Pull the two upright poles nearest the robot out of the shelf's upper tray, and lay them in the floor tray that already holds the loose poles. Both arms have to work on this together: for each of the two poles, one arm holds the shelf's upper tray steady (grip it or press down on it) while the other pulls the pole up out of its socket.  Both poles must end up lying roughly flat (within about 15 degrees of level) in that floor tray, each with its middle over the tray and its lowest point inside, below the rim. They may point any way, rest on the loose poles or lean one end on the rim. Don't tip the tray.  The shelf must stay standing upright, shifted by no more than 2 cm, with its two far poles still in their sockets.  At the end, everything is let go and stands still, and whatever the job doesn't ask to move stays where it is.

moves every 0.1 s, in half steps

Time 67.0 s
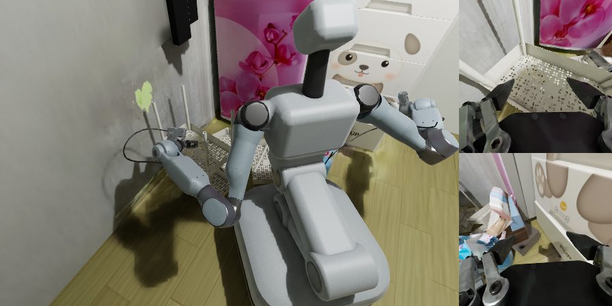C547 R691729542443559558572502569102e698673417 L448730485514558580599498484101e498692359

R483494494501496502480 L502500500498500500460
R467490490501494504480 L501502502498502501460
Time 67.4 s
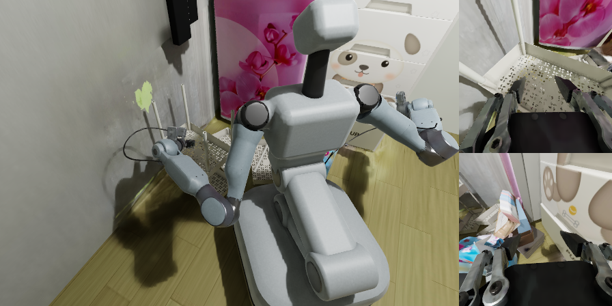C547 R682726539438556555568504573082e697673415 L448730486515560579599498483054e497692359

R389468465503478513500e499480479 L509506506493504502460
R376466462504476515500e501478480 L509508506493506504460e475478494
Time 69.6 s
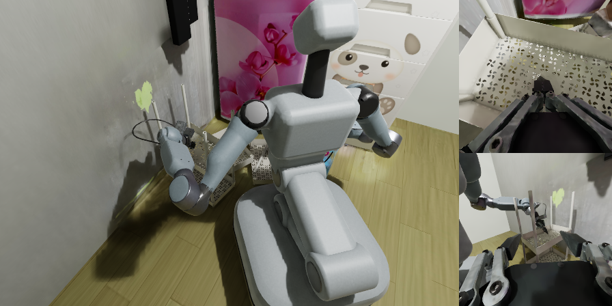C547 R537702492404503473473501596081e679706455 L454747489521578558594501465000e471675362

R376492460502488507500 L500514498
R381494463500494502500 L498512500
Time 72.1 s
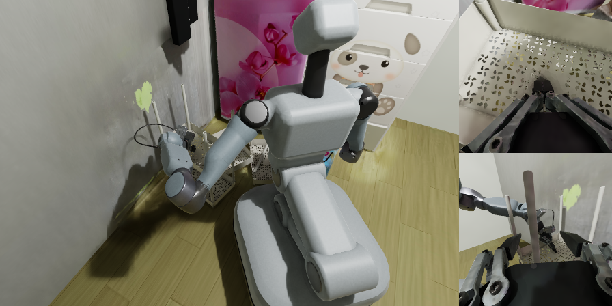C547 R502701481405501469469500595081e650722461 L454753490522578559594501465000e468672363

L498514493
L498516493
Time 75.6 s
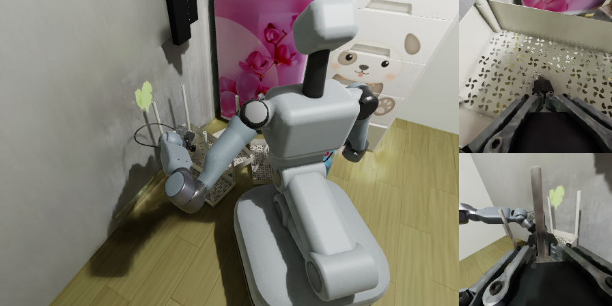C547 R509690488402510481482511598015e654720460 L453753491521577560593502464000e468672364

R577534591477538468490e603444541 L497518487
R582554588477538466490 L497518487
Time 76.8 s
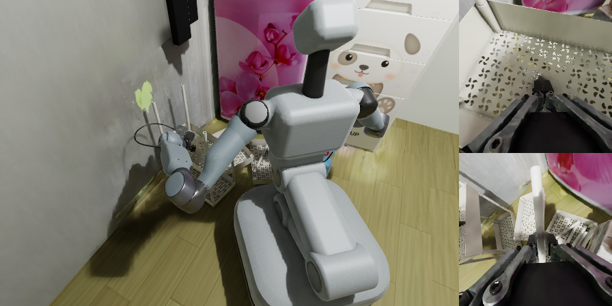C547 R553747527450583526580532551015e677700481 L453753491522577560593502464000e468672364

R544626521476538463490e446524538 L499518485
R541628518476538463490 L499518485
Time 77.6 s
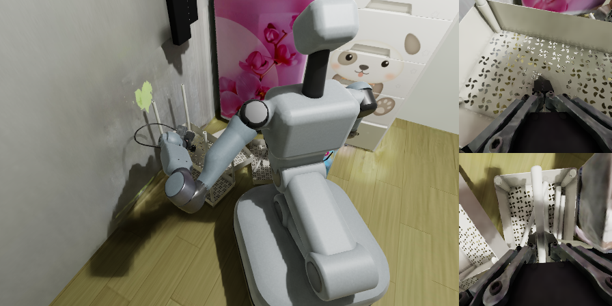C547 R564797532498599511600502503015e650711490 L453753491522577560593502464000e468672364

R511590497e486502505 L499516485
R513570497e493496511 L499518485
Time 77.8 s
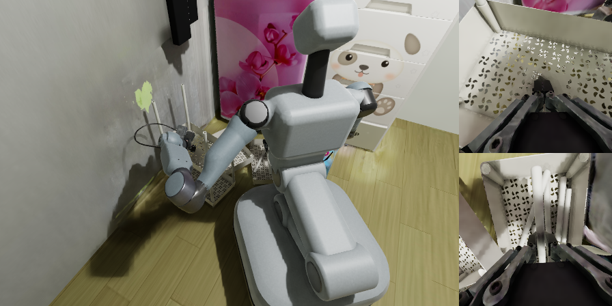C547 R564805531498600509600502502015e648712490 L453753491522577560593502464000e468672364

R512556501 L497518485
R508542502 L497518485
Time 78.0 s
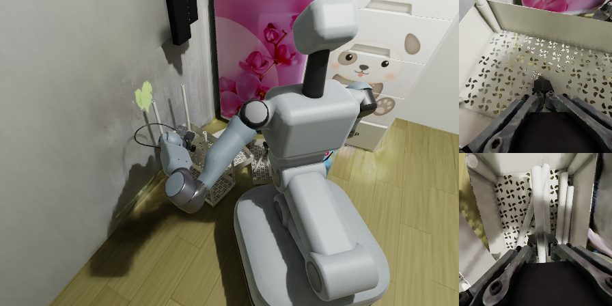C547 R565810532499600510600501502015e648712491 L453753491522577560593502464000e468672364

R502534499 L499518485
R502528499 L499518485
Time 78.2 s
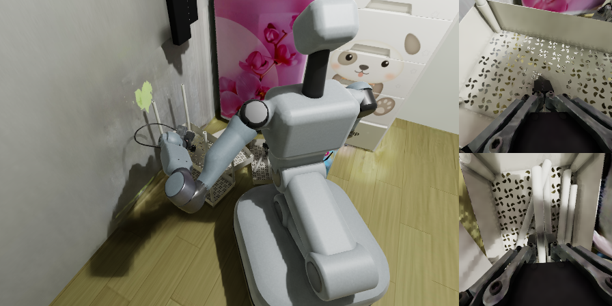C547 R565813532499599510600501502015e647712491 L453753491522577560593502464000e468672364

R503524497 L497518485
R503516497 L497518485
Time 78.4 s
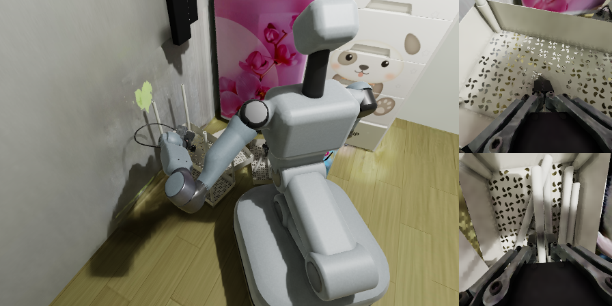C547 R565815532499600510600501502015e646712491 L453753491522577560593502464000e468672364

R503508497 L499518485
R503504497 L499518485
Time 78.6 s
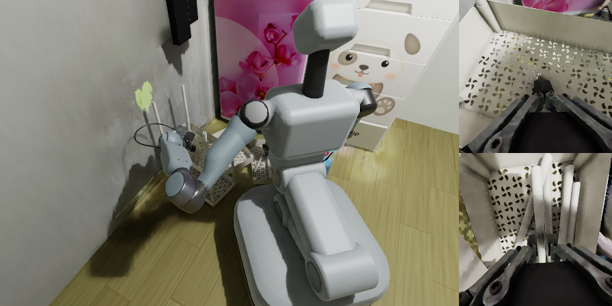C547 R565815532499600510600501502015e646712491 L453753491522577560593502464000e468672364

R503502497 L497518485
R503502497 L497518485
R503502497 L499518485
R501502496 L499518485
L497518485
L497518485
L499518485
R502502500500500498528 L499518485
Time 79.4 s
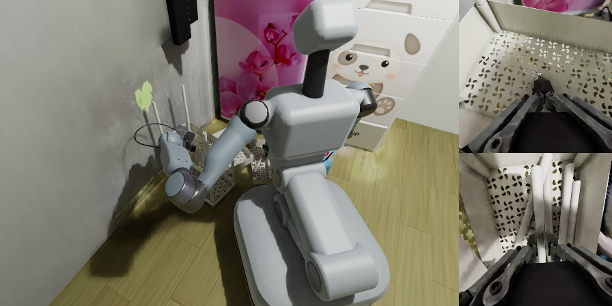C547 R565815532499600510600501502016e646712491 L453753491522577560593502464000e468672364

R500502500500500498528 L497518485
R500500500500500500524 L497518485
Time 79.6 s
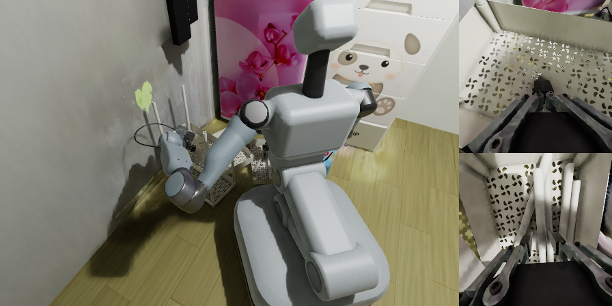C547 R565815532499600510600500502035e646713491 L453753491522577560593502464000e468672364

R502500500500500500508 L499518485
L499518485
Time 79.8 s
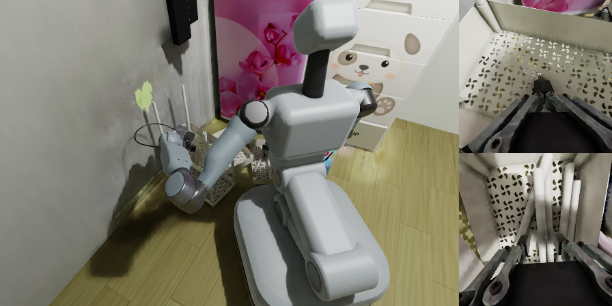C547 R565815532499600510600500502042e646713491 L453753491522577560593502464000e468672364

L497518485
L497518485
L499518485
R500484500 L499518485
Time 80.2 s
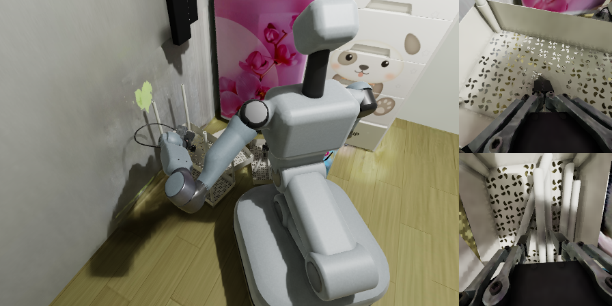C547 R566815531500600510600500502042e646712491 L453753491522577560593502464000e468672364

R500466500 L497518485
R496432501 L497518485
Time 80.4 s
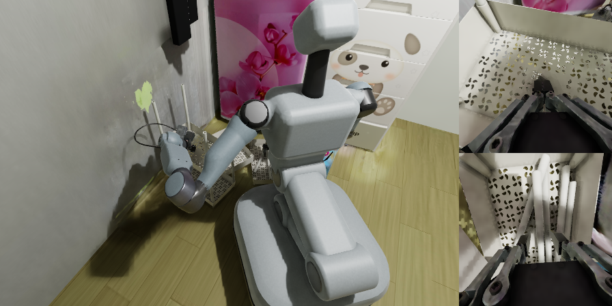C547 R566813531500600509600500502042e647712491 L453753491522577560593502464000e468672364

R495406503501498502500 L499518485
R486380505507488514500 L499518485
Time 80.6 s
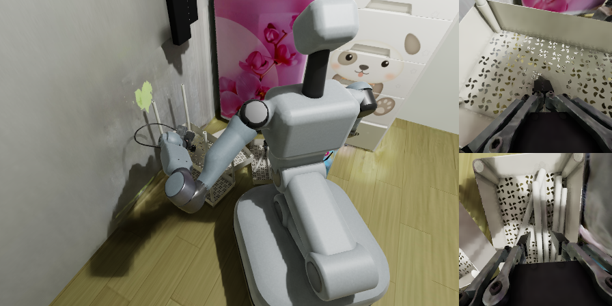C547 R566801531499600510600501504042e651710492 L453753491522577560593502464000e468672364

R482366500511478523500 L497518485
R478362490515468530500e593442514 L497518485
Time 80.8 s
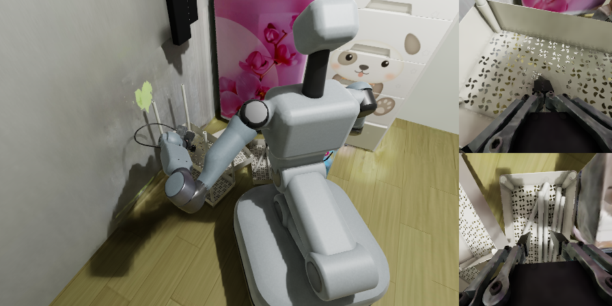C547 R566791531493599512599506510042e657707492 L453753491522577560593502464000e468672364

R467364484518460537500e600430512 L499518485
R465370473520456538500 L499518485
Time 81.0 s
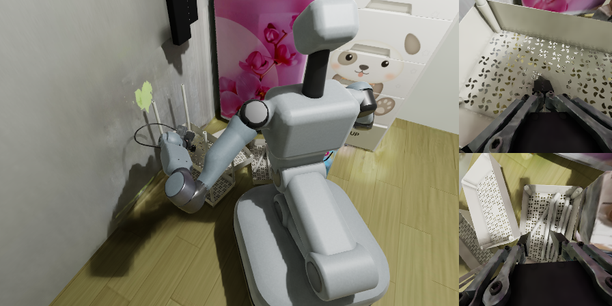C547 R562775529473595517594521528042e670698493 L453753491522577560593502464000e468672364

R461374466520456538500 L497518485
R453378458517458539500 L497518485
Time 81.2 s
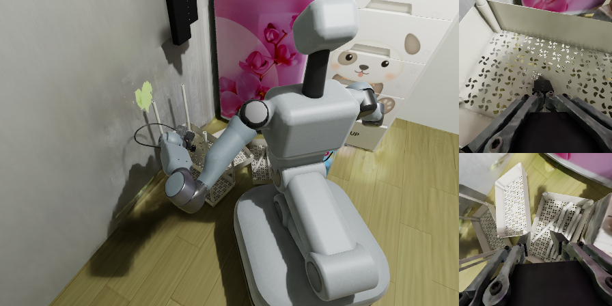C547 R557762526457589518584531544042e678692492 L453753491522577560593502464000e468672364

R450384453517458539500 L499518485
R444394443518458537500e549438500 L499518485
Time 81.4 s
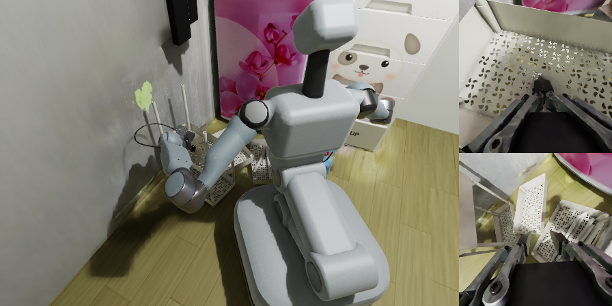C547 R552750521443580516571539558042e684686490 L453753491522577560593502464000e468672364

R441402438518458537500e537444507 L497518485
R434410433518458537500 L497518485
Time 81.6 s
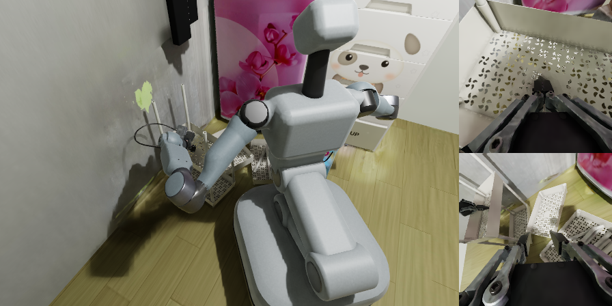C547 R545740515430570511555543571042e688681491 L453753491522577560593502464000e468672364

R432418430516460535500 L499518485
R426428424516460535500 L499518485
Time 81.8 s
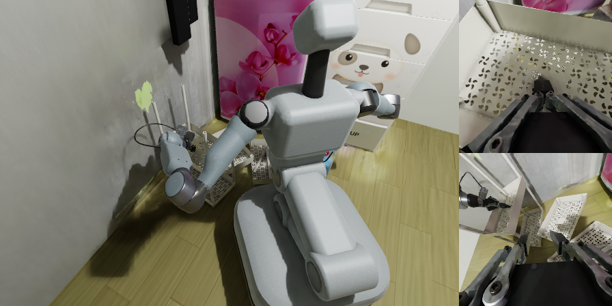C547 R537732507420560504538544581042e688681491 L453753491522577560593502464000e468672364

R424434424518460537500 L497518485
R419444417516458537500e467522525 L497518485
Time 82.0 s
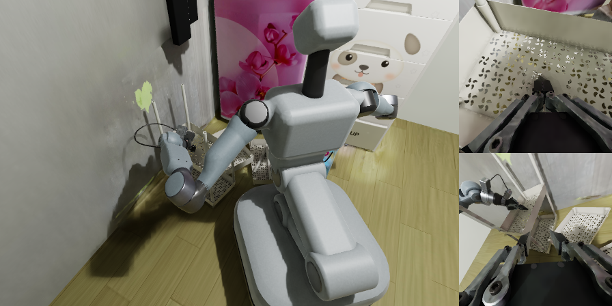C547 R529724498412548495518543589042e686682492 L453753491522577560593502464000e468672364

R419454419516460537500e454534530 L499518485
R417462418518460537500 L499518485
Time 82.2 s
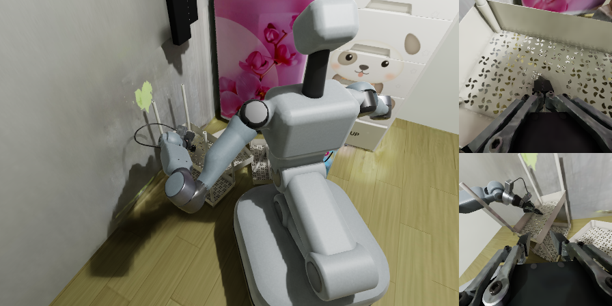C547 R523720492409539487503539592042e682685494 L453753491522577560593502464000e468672364

R415470416516460535500 L497518485
R415476416516460535500 L497518485
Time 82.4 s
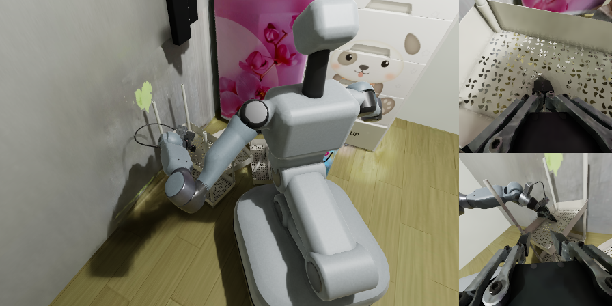C547 R514716482407527475484532593042e675690498 L453753491522577560593502464000e468672364

R415478416518460535500e400564521 L499518485
R415488416518460535500e388564514 L499518485
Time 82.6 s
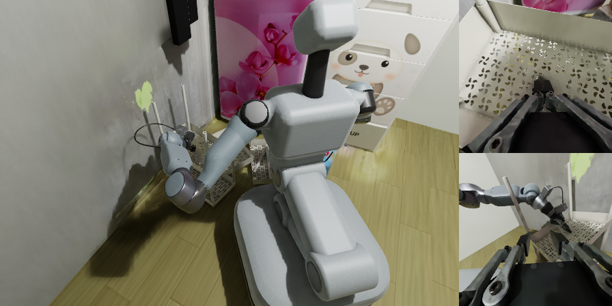C547 R505713472409517462466522591042e665696500 L453753491522577560593502464000e468672364

R413488415516460537500 L497518485
R417500416514468528500 L497518485
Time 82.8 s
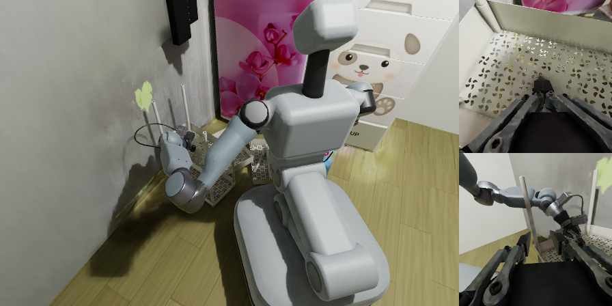C547 R495710460415505447448508585042e649703502 L453753491522577560593502464000e468672364

R418504421511474521500 L499518485
R432504430505484512500e406534488 L499518485
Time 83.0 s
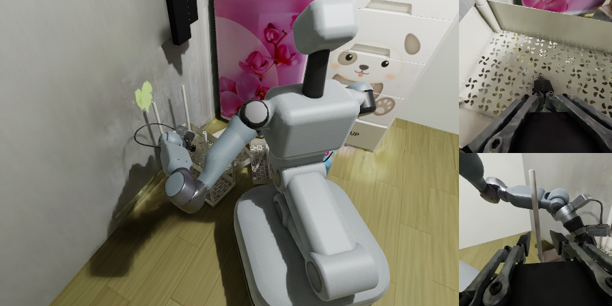C547 R487710452420501440440501580042e638706502 L453753491522577560593502464000e468672364

R441506445503494505500e429530479 L497518485
R455502458 L497518485
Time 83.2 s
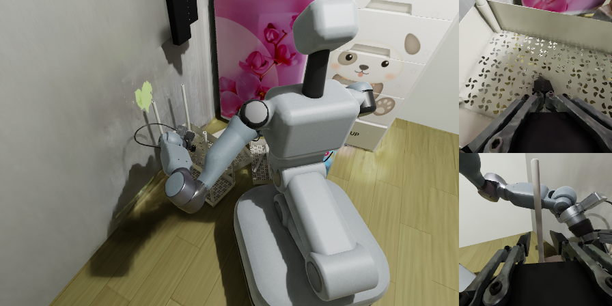C547 R482710447421501439439499579042e632709501 L453753491522577560593502464000e468672364

R458500467 L499518485
R467504476 L499518485
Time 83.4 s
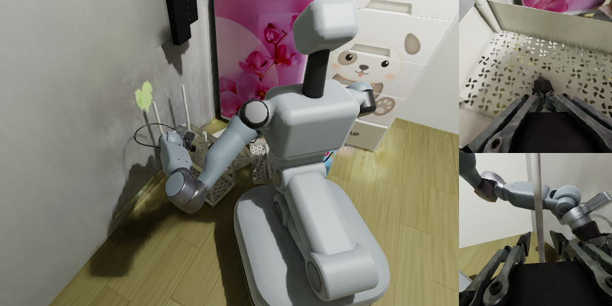C547 R478710444421500439439499579042e628710500 L453753491522577560593502464000e468672364

R474504479 L497518485
R479504485 L497518485
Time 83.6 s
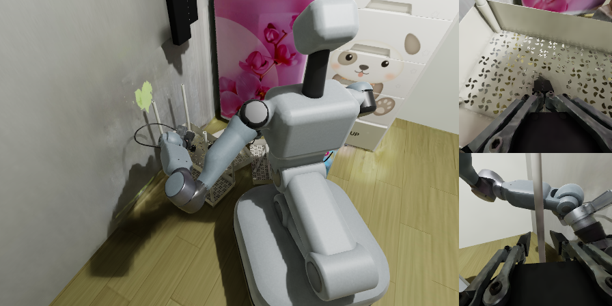C547 R475710442421500439439499579042e625711499 L453753491522577560593502464000e468672364

R482502488 L499518485
R489502493 L499518485
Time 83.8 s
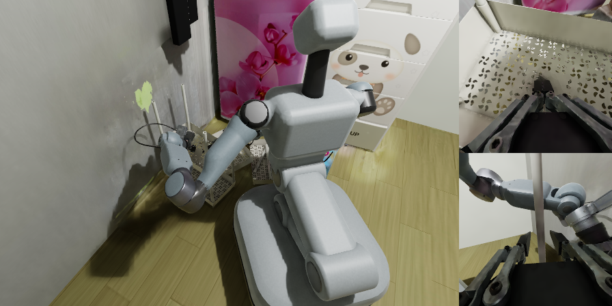C547 R474710441421500439439499579042e624711499 L453753491522577560593502464000e468672364

R497504497 L497518485
L497518485
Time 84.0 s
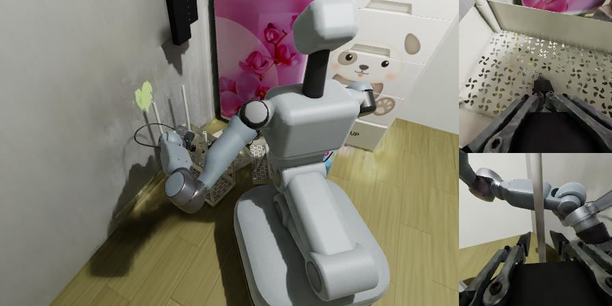C547 R474710441421501439439499579042e624711498 L453753491522577560593502464000e468672364

L499518485
L499518485
L497518485
L497518485
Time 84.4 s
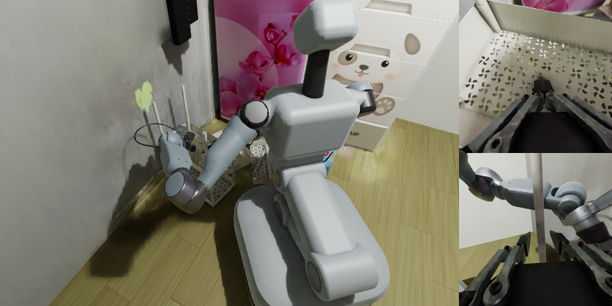C547 R474710441421501439439500579042e624711498 L453753491522577560593502464000e468672364

L499518485
L499518485
R498498500500500500460 L497518485
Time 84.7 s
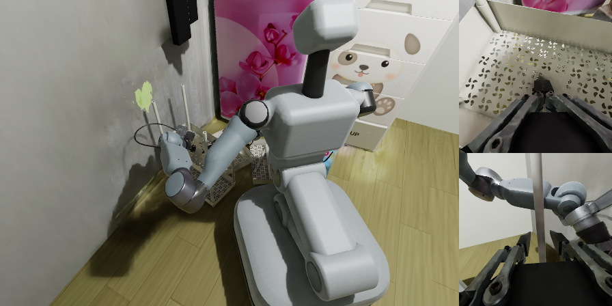C547 R474710441421501439439500579036e624711498 L453753491522577560593502464000e468672364

R498498500500500500460 L497518485
R500500500500500500470 L497518485
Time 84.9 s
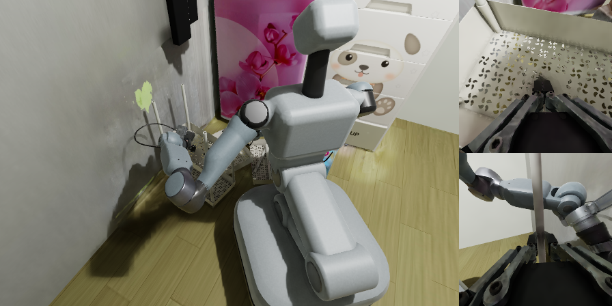C547 R473710441421501439439500579015e623711498 L453753491522577560593502464000e468672364

R500500500500500500486 L497518485
R500488500500500500486 L497518485
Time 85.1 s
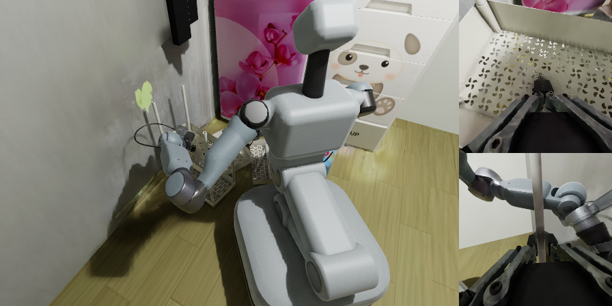C547 R473710441421501439439500579015e623711498 L453753491522577560593502464000e468672364

R500476500500498500486 L497520485
R502462500 L497520485
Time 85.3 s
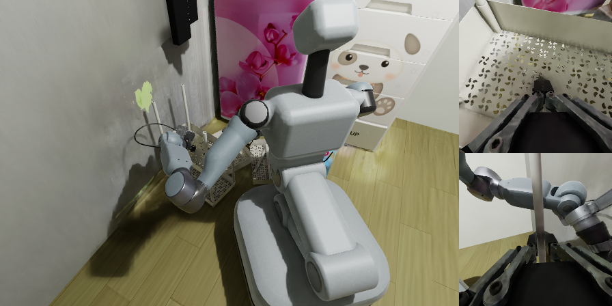C547 R473710441421503439439500579015e623711499 L454753491522577560593502464000e468672364

R502446500 L497518485
R500426498 L497520485
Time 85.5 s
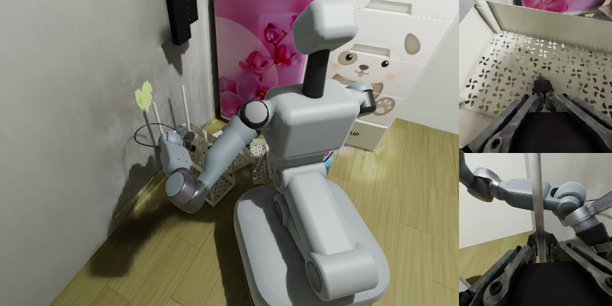C547 R474706441421503439439501579015e623710500 L453753491522577560593502464000e468672364

R501410496499500506490 L497520485
R500446498 L498524481494498501500
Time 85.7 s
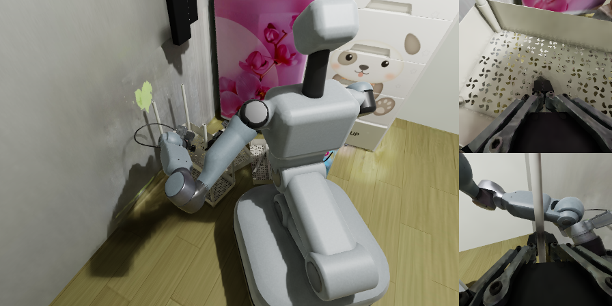C547 R473698440421501439439500579015e622709501 L453753491521577560593502464000e468672364

R502478500 L499522485
R500496502 L499520485
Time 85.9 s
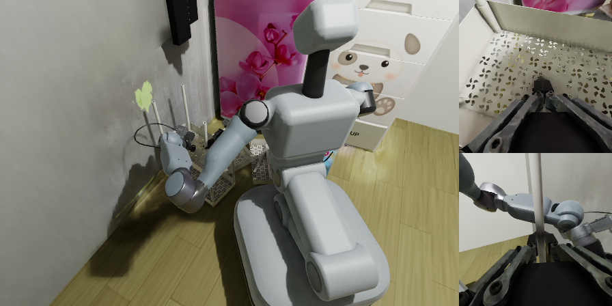C547 R474697440421501439439500579015e622709501 L453753491521577560593502464000e468672364

L499522485
L499520485
L499520485
L500520484
L500520484
L499518485
L499518485
R509500514497504497490 L500494484494498499540
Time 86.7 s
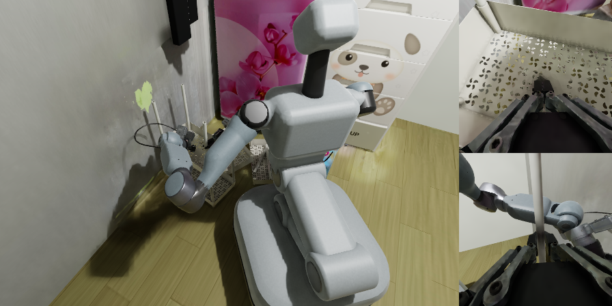C547 R473697441421501439439500579015e622709502 L453753491521577560593502464000e468672364

R518500529496510493490 L500468484494498499540
R534506556492520482490 L499436485496500499540
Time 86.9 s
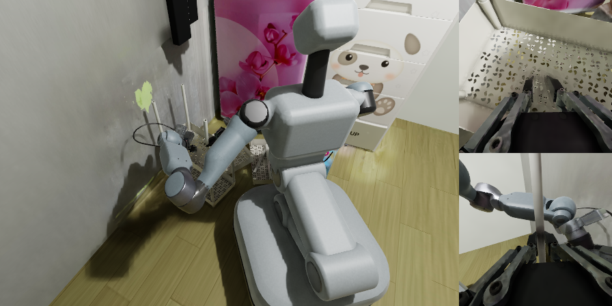C547 R476697446418504443443505582015e627709501 L453749488521579557594500465033e468670362

R547504569489526477490 L498412491502502500540
R563506587486532472490 L495418488501500502540
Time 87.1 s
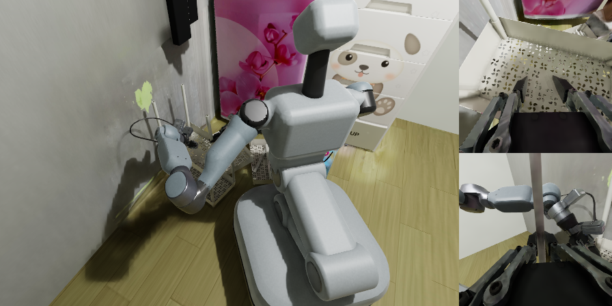C547 R481699454413510452454514588015e636708500 L452741487521579558594500465059e469668360

R572508595485536470490 L494430484500500502540e507466481
R577512599485536468490 L496444483500500500534e504464483
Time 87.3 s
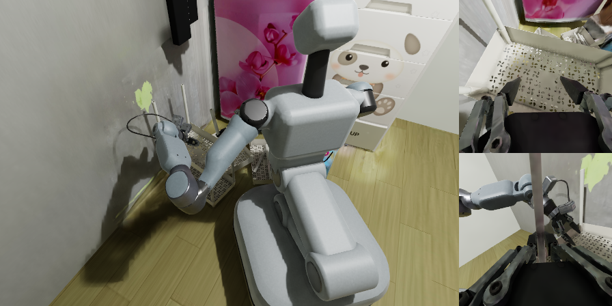C547 R488701465409519464469524592015e645708498 L452734485521579558594501465086e470665359

R578514595483536467490 L494458480500500500520
R578524595485538468490 L496468483500500500509
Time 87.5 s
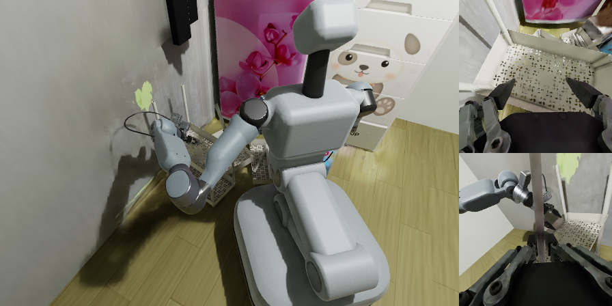C547 R494703473408526472481531593015e652707496 L451731484521579558594500465099e470663358

R581532591485538468490e571474486 L495472486
R582542588483538467490e563470495 L498478491e500474492
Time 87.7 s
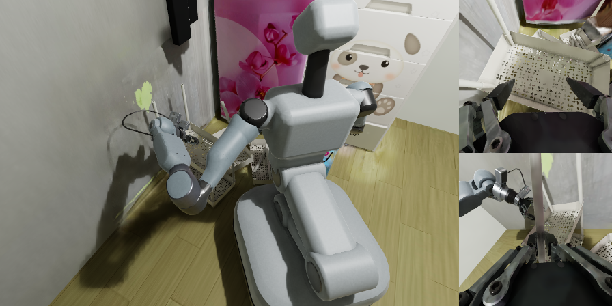C547 R504708486409539486503541591015e660705493 L450728482521579558594500465100e471661356

R582550588486538466490 L500482492e498470491
R580558579486538466490 L499492494
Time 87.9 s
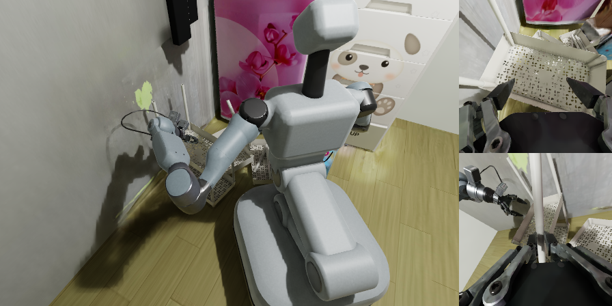C547 R512713495413550496522544587015e665702493 L450726481521579558594500466100e471659356

R581566575486538466490e537468507 L500496498
R580574569486536466490e531472508
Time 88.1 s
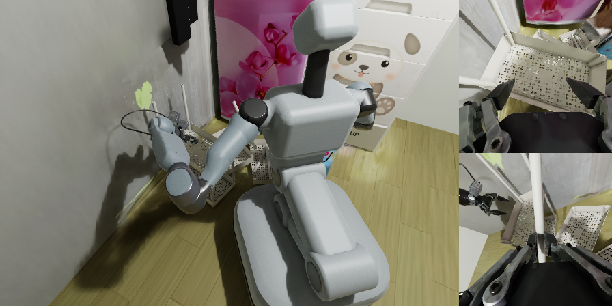C547 R518719501418558503535546582015e668700493 L450726481521579558594500466100e471659356

R579580566486536464490 Le494478499
R577590558484538465490 Le492472500
